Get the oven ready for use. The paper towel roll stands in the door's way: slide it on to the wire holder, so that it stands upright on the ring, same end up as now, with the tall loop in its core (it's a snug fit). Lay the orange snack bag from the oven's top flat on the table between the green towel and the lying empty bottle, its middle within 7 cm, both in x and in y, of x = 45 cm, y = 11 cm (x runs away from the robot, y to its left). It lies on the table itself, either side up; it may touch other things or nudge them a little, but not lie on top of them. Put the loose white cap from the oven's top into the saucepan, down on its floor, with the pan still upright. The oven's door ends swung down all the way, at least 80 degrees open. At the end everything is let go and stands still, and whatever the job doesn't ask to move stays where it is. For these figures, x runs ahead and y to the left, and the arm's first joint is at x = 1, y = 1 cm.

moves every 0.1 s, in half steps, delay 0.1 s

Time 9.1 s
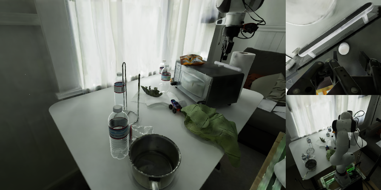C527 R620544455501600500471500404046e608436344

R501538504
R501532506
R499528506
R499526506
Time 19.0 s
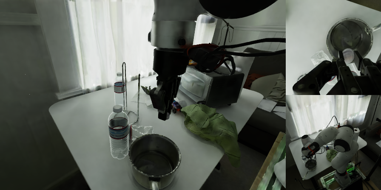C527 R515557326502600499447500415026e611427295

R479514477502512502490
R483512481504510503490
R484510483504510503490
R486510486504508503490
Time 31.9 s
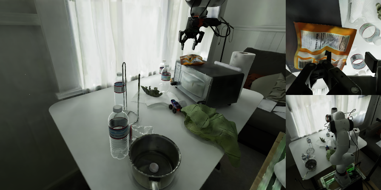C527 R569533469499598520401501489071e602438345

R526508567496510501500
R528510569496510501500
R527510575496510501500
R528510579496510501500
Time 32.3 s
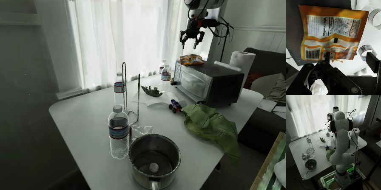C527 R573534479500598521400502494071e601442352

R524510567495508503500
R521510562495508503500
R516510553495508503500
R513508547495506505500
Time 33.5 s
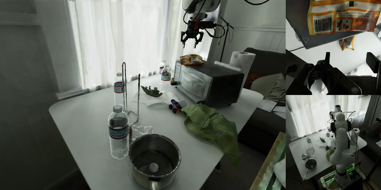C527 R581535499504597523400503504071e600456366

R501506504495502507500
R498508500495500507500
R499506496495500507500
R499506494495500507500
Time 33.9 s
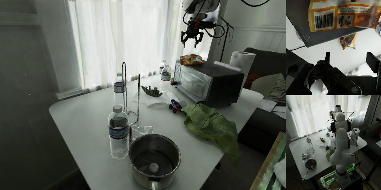C527 R581535500504597523400503504071e600457368

R499504494495500507500
R499506494495500507500
R499506494493500507500
R499506494493500507500
R499506494493500507500
R499506494495500507500
R499506494495500507500
R499504494495500507500
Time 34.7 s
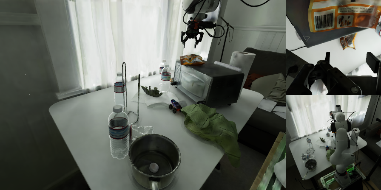C527 R581535500504597523400503505071e600457368

R497504493495498507500
R497504493495498507500
R495504495495498505500
R495504495495498505500
R495534493495494505500
R493564493495490505500
R493574493497488506500
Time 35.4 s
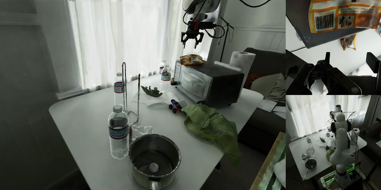C527 R582538500504598521400503505071e600458369

R493586495499488506500
R493590493499488508500
R494570477499486508500
R494552463499484508500
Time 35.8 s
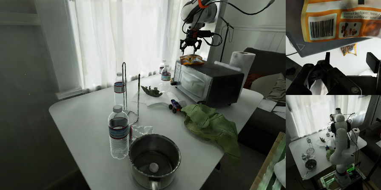C527 R581551500504598521400504501071e600461371

R488526448499474508500
R482508436497464508500
R479496428497454508500
R476492419497448508500
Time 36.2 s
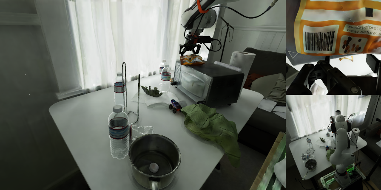C527 R579555497501598521401503487071e600459370

R480492418497446508500
R483494416497444506500
R487494417499444506500
R489494415499444506500
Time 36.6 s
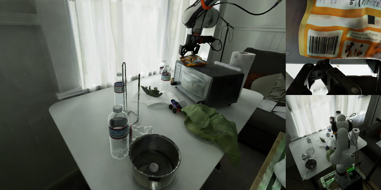C527 R576555489495598519407503462071e603454366

R493492416499444506500
R497492415499444506500
R502492419499448506500
R504492426499454504500
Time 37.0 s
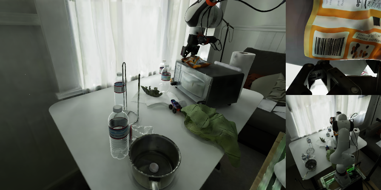C527 R576555481490598516420501439071e606450362

R504492434501460504500
R502492448501472504500
R501492454501476506500
R503492456501478506500
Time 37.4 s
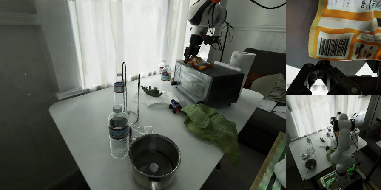C527 R576555476488598514430501428071e607447359

R503492456501476506500
R505492456501476504500
R505492456501476504500
R502490460501480504500
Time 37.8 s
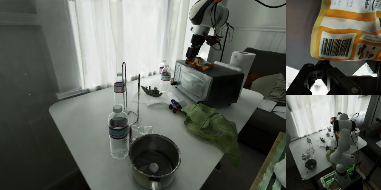C527 R577555473486598512438501422071e608446358

R501490466501486504500
R501490470501490504500
R498492473501494506500
R498492475501494506500
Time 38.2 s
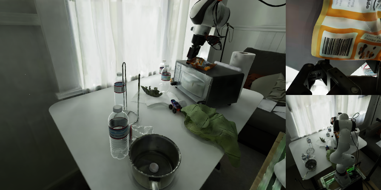C527 R577555472486598512441501419071e609445357

R500492476501496506500
R500492476501496504500
R500492476501496504500
R499492478501496504500
R499492478501496504500
R499492478501496504500
R499492478501496504500
R499492478501496504500
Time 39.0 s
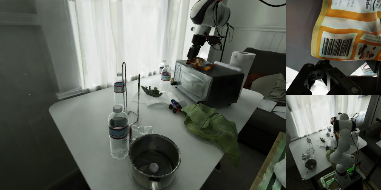C527 R577555471485598511441500419071e609444356

R499492480501496504500
R500494484
R501496492
hold
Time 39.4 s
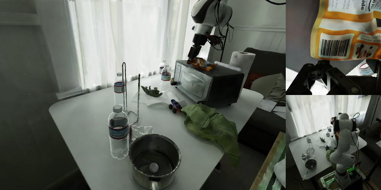C527 R577554469484598512442500418071e609443354

hold
hold
hold
R491468509502506498500
R483434516503512494500
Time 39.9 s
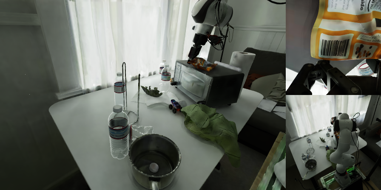C527 R577553469483598512442500418071e609442353

R484414512504526486500
R487408504505536479500
R497430495504544472500
R503456492505548470500
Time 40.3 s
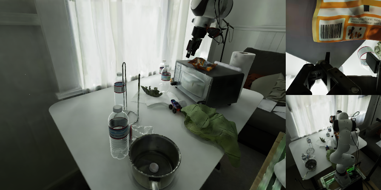C527 R574541470490598518432506427071e607440350

R509476491505550470500
R514488490505550470500
R516494490505550470500
R516492488507550469500
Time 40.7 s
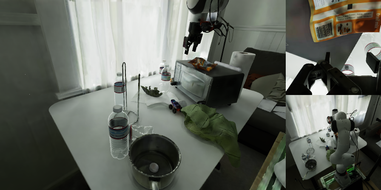C527 R574538468506598520418517445071e604438346

R516488490507552469500
R515486492509552469500
R515484496509552469494
R514484500511552467494
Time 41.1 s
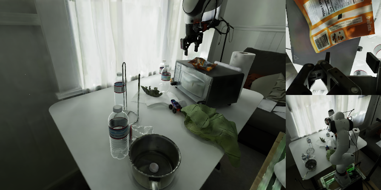C527 R575538464523596519411528465070e601438346

R514486504511552467495
R511490510511552467500
R510494514511552467500
R509496518511552465500
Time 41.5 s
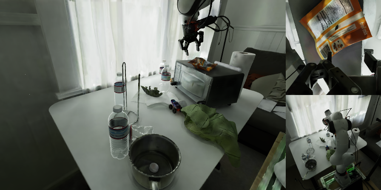C527 R576537461538591514409540488065e597440347

R507498519514552464500
R507498521514552464500
R505498521514550464500
R505496521514550464500
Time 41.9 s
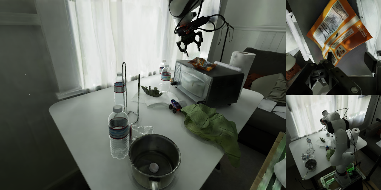C527 R577538459552585505415551510065e592445352

R505494519516550464495
R503492519516550462495
R501492518516550462495
R501492518516550462500
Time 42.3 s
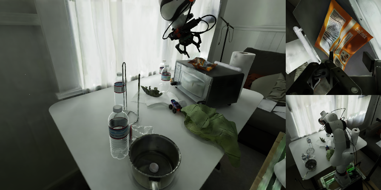C527 R578538457562578494427561531060e586451357

R499494522513536470500
R494494523512524478500
R495492521509514483500
R495488517508510485500
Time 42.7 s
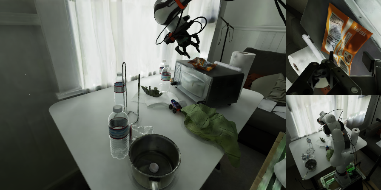C527 R578539458567573487437565541059e582458362

R496486514508508487500
R494488511508506489500
R495490509508506489500
R496490510508506489500
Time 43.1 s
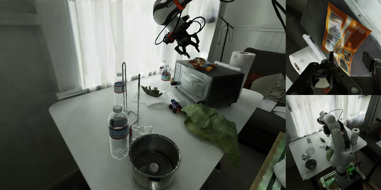C527 R578538459567573487437566542059e581460363

R497490508506506489500
R497490508506506489500
R497492508506506489500
R496492510506506489500
R496492510506506489500
R496492510506506489500
R495492507506506489500
R495492507506504489500
R495492509507504491500
R496492510507504491500
R498490510507504491500
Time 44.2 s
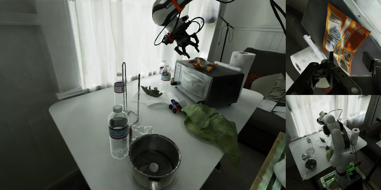C527 R578539458568572487439566543059e580460363

R498490510505502493500
R498490510505502493500
R498490510505502493500
R509508507505504493500
R519522505505506493500
R524532502505506493500
R526534502505506495500
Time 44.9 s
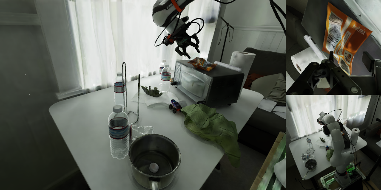C527 R580541458569571485441567544059e580461364

R524532502507504495500
R522524503507502497500
R515514504507502497500
R514510504506500499500
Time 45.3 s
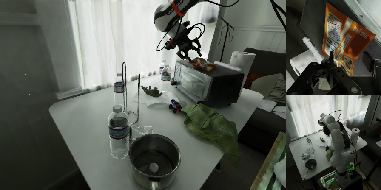C527 R583545457570570484442568544059e581461364

R514508504508500499500
R516510502508500499500
R518508501507502497500
R518504501507502497500
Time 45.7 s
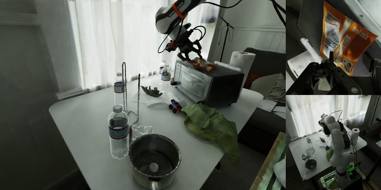C527 R584548457570570484442568544059e581461364

R514500502506500499500
R510496504508500499500
R506494503508500499500
R506492503508500499500
